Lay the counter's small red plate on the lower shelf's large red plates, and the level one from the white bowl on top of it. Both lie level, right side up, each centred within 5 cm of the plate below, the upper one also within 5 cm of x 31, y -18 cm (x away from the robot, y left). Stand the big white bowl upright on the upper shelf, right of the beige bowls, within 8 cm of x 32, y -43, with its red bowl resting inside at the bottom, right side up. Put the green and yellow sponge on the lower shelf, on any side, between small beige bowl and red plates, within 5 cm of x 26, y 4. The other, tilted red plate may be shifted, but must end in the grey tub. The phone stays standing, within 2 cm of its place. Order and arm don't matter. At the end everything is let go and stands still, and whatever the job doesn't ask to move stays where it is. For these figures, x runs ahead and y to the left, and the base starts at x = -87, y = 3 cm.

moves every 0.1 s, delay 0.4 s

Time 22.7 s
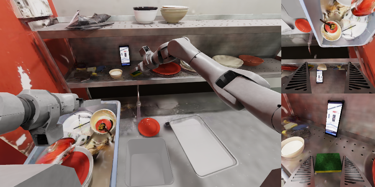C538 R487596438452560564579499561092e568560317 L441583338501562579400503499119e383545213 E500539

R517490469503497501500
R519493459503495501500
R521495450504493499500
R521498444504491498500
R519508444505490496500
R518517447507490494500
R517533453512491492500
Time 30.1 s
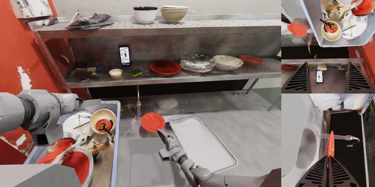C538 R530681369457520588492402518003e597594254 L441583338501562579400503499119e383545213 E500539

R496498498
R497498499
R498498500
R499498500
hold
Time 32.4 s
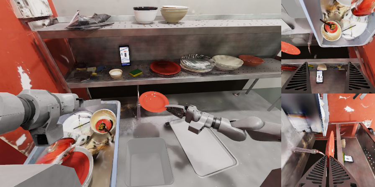C538 R536621371414510551492401507003e626562265 L441583338501562579400503499119e383545213 E500539

R511450549499503499497
R516454560500509499497
R519461565500513499497
R523475569500517498497
R526484570499520497497
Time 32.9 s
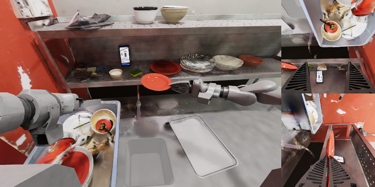C538 R540593388410513542489401507003e623558279 L441583338501562579400503499119e383545213 E500539

R525495565498520496497e491507509
R522500559497518496497e488509512
R515515541494513497497
R510518529494509497497
R507516519495506497497
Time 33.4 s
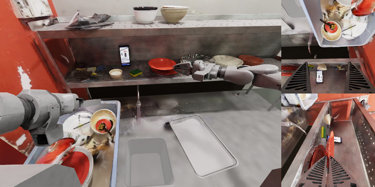C538 R551580420425518563486402511003e620555288 L441583338501562579400503499119e383545213 E500539

R504518512495504497497
R502513506497502499497
R502508504
R502503503
R500502501
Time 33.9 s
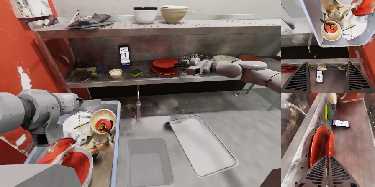C538 R556588436438529573481404522003e615558292 L441583338501562579400503499119e383545213 E500539

hold
hold
R500500500500500500515
R500500500500500500515
R500500500499500500513
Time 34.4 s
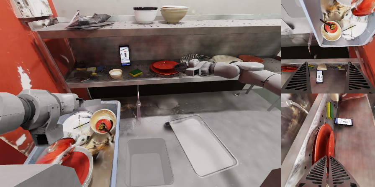C538 R556590437440531574481405524003e614559294 L441583338501562579400503499119e383545213 E500539

hold
hold
hold
hold
R506496492
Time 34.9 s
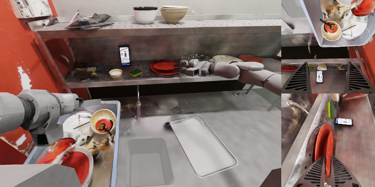C538 R556591437440531573481405524017e614559294 L441583338501562579400503499119e383545213 E500539

R512492485
R513491480500499499500
R510491478499498498500
R492494476498494498500
R477496476497490497500
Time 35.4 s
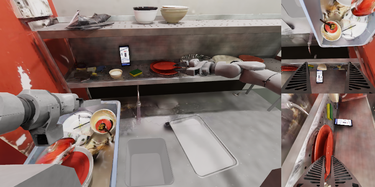C538 R557589435439531573481405525017e615558292 L441583338501562579400503499119e383545213 E500539

R461496470496486496500
R452496465496483495500
R446499461497482495500e492502511
R445500461497483496500e491505510
R444507458497485496500
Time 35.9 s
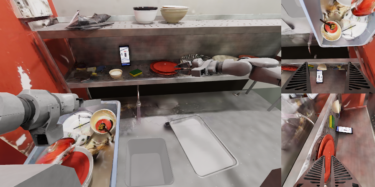C538 R556587425434535567476406526017e620555288 L441583338501562579400503499119e383545213 E500539

R444509457498486496500
R446511458498488496500
R449514460498490497500
R449516459498491498500
R450519459499492497500
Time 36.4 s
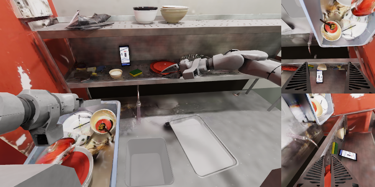C538 R531588406422545544461411523017e617555292 L441583338501562579400503499119e383545213 E500539

R451522459499494497500e492520494
R451524459499495498500e490524493
R451528457499496499500
R452527458499497499500
R453527458499497499500
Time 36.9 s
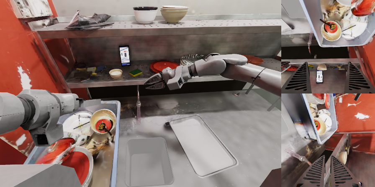C538 R503594382418550527452414516017e615559292 L441583338501562579400503499119e383545213 E500539

R453525458499497499500
R452524458499498499500
R452522458498498500500e476529492
R451520457497497500500e472529493
R451520456497497500500
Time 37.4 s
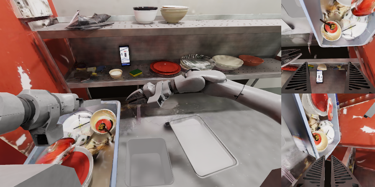C538 R479607361417552520449415514017e609569289 L441583338501562579400503499119e383545213 E500539

R450518456497497499500
R451516457496498499500
R451513457496498500500
R451513456496497499500
R457510462495498499500
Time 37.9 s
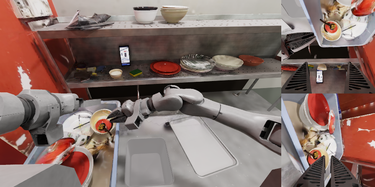C538 R456618339417555513447416514017e598582286 L441583338501562579400503499119e383545213 E500539

R462507468495498499500
R472506477497499499500
R479504485498500499500e479508494
R490502494
R497501500
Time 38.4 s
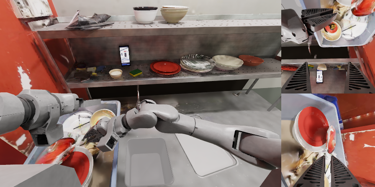C538 R434625317418557504444419518017e582590284 L441583338501562579400503499119e383545213 E500539

R500500505
R501500506
R501500506
R501500506
R501500504
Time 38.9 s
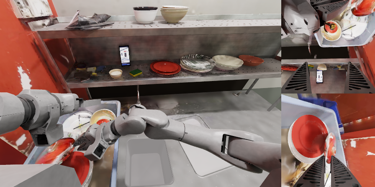C538 R427627310419558500443420519017e574593283 L441583338501562579400503499119e383545213 E500539

R501500502
hold
hold
hold
R494507498500500502519
R489514497500500503519
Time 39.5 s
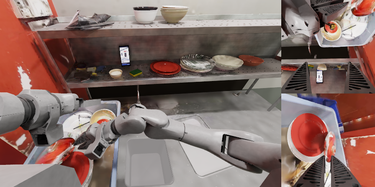C538 R427627311419558502443420519017e574593283 L441583338501562579400503499119e383545213 E500539

R484522491500499503511
R481523489500498504500
R481520490500498503500
R482517492500499502500
R483511493
R485509494
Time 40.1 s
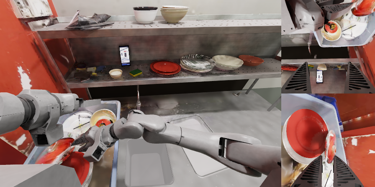C538 R423632311417555503446418520035e572594281 L441583338501562579400503499119e383545213 E500539

R486507495
R486507495
R491504495
R495500496
R498499496
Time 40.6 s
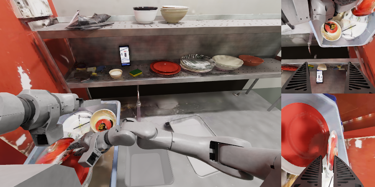C538 R415640310415553503448417520035e567596279 L441583338501562579400503499119e383545213 E500539

R499499496
R499500496
R499500496
R499500497
hold
hold
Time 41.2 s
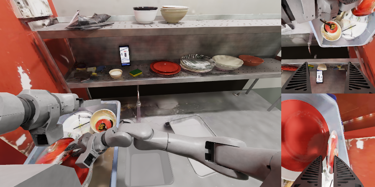C538 R413641310415553503448417520035e564596279 L441583338501562579400503499119e383545213 E500539

hold
hold
R500500500500500500465
R500500500500500500465
R500500500500500500484
hold
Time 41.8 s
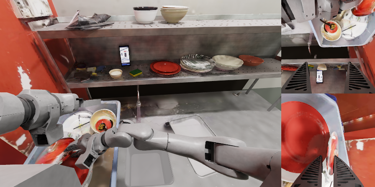C538 R413641309415553502448417519035e564596279 L441583338501562579400503499119e383545213 E500539

hold
hold
R501497500502500503496
R503494500505501507496
R505493500507502509496
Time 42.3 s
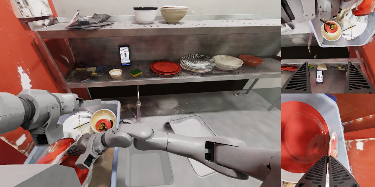C538 R412641309415553502448417519005e565596278 L441583338501562579400503499119e383545213 E500539

R506493498508502510496
R505494499507502508496
R505496500505503506496
R503497502503502504496
hold
hold
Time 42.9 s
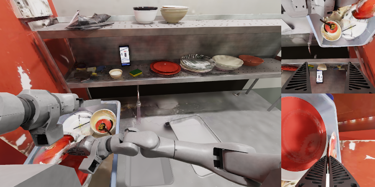C538 R413638309410542508459409511005e570597275 L441583338501562579400503499119e383545213 E500539

hold
hold
R500499512500503500496
R499499523500505500496
R499498540500508500496
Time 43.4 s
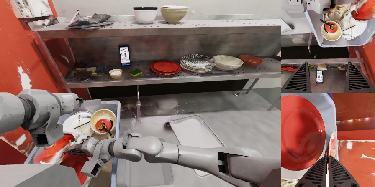C538 R414637309408536511464407507005e573598272 L441583338501562579400503499119e383545213 E500539

R499498550500509500496
R498497560499511500496
R497496565499512500496
R497495559500511501496
R497495551500509501496
R498501536499507500496
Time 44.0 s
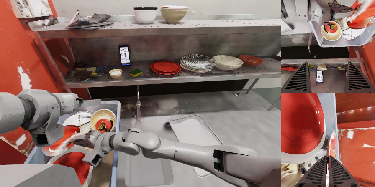C538 R414638325410537521464407510005e569598273 L441583338501562579400503499119e383545213 E500539

R498506527499505500496
R498513515500503501496
R499516509500503501496
R499514502
R499509500
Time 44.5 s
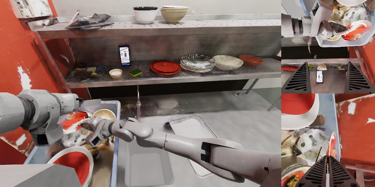C538 R413639348414538534466407516005e560596277 L441583338501562579400503499119e383545213 E500539

R499503501
hold
hold
hold
hold
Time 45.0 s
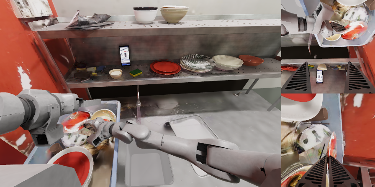C538 R413645352415537537467407517005e557596277 L441583338501562579400503499119e383545213 E500539

hold
hold
hold
R500500500500500500528
R500500500500500500528
R500500500500500500521
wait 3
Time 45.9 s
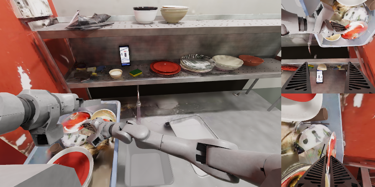C538 R412645351415537537467407517011e557596277 L441583338501562579400503499119e383545213 E500539

hold
R508497496
R517493492
R525490490500499499500
R528488491
R528484488498496496500
R528481484497492493500
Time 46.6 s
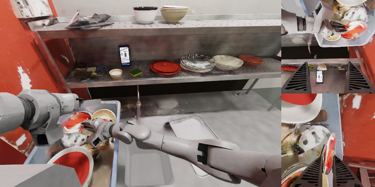C538 R413643350414536536468407517031e559596277 L441583338501562579400503499119e383545213 E500539

R528476472498485491500
R530477460498481489500
R528484451498479489500
R525490447499478489500
R521498443500479490500
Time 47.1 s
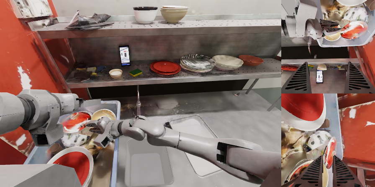C538 R426636341414544527459410516031e573595278 L441583338501562579400503499119e383545213 E500539

R517502441500480491500
R513505447500482492500
R510504456500485494500
R506502467500489496500e495500503
R504502474500492497500
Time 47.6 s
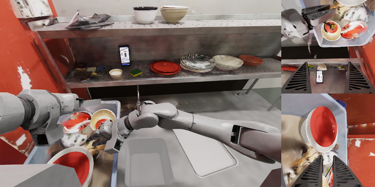C538 R439632314420560496440420500031e583588288 L441583338501562579400503499119e383545213 E500539

R501499485500496499500
R500498493
R500499496
R501500497
R501500497
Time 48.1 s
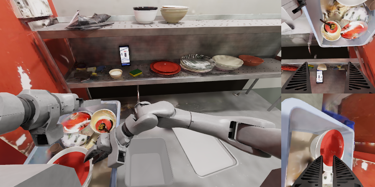C538 R443635298428567481434426487031e582586291 L441583338501562579400503499119e383545213 E500539

R501500497
R500499498
R500499498
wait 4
R499509499500500500486
R498517499501500501486
R498524500501500501494
R498526499
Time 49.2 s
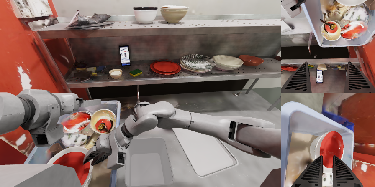C538 R443635296428567480434426486031e582586291 L441583338501562579400503499119e383545213 E500539

R496523500501500500500
R493519499
R491513499
R491510499
R491507500
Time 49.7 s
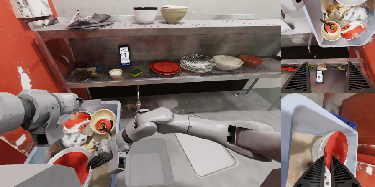C538 R443643295428566480435425486016e582588288 L441583338501562579400503499119e383545213 E500539

R491507500
R494504501
R497502502
R499501503
R499501504
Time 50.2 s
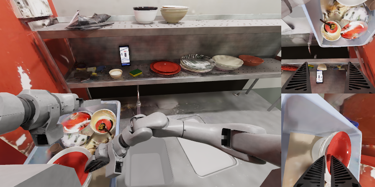C538 R439649294428566480435425486016e578590287 L441583338501562579400503499119e383545213 E500539

R499501504
R500501503
R500501502
hold
hold
hold
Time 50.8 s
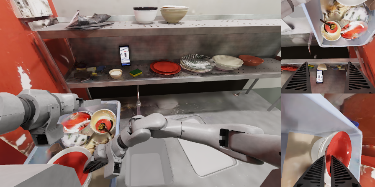C538 R438650294428566480435425485016e577590287 L441583338501562579400503499119e383545213 E500539

R500500500501500500484
R500500500501500500484
R500500500500500500489
R501501500500500500489
R501501500500500500489
R501494500499500503490
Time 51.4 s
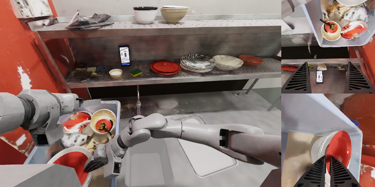C538 R437650294428566481435425485012e577590287 L441583338501562579400503499119e383545213 E500539

R500488500499500507490
R501479501498500513490
R503474502497500516491
R507471504496500516494
R507469505496499516500
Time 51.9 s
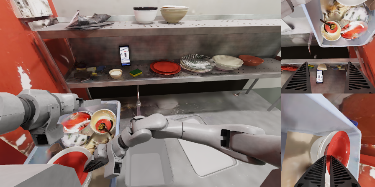C538 R437649294426564481438423486011e579590286 L441583338501562579400503499119e383545213 E500539

R509469508496500516500
R510467509496500516500
R510473508497500512500
R508479507498499509497
R504488504499499505497
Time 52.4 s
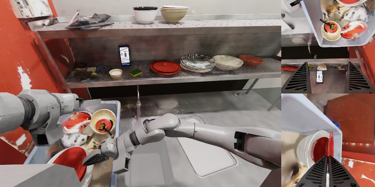C538 R438636296412542478459409491003e587589283 L441583338501562579400503499119e383545213 E500539

R502495502
R500495501
R500495501
R500495501
R500495501
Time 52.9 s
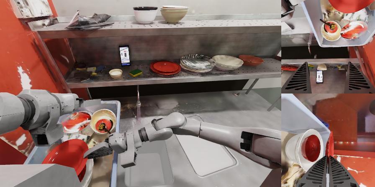C538 R442626299406524476476403496003e590588282 L441583338501562579400503499119e383545213 E500539

R500496500
R500497500
hold
hold
hold
hold
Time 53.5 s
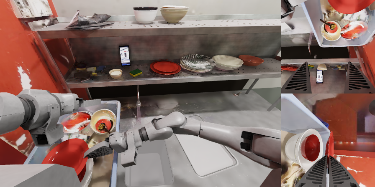C538 R442625299406524476476403495003e591588282 L441583338501562579400503499119e383545213 E500539

R507496508500502500498
R514493517500503501498
R524489529500505501498
R531487536499506501498
R538484544499507502497
R542483549500507502497
R545483552500508501498
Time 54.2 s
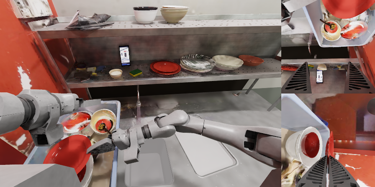C538 R445623304405523478477403495003e594586282 L441583338501562579400503499119e383545213 E500539

R545482552499509501498
R545482551499509502497e514488499
R545481552500508502498e511490501
R544483548499508502498
R543482549499508501498
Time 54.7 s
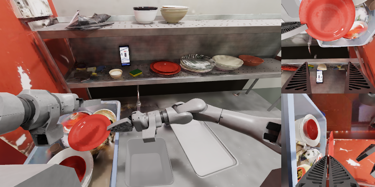C538 R464613327402519490481402498003e604579284 L441583338501562579400503499119e383545213 E500539

R544479551500509502498
R544477552500509502498
R544478551500509502498
R544476551500508502498
R545476551500509502497
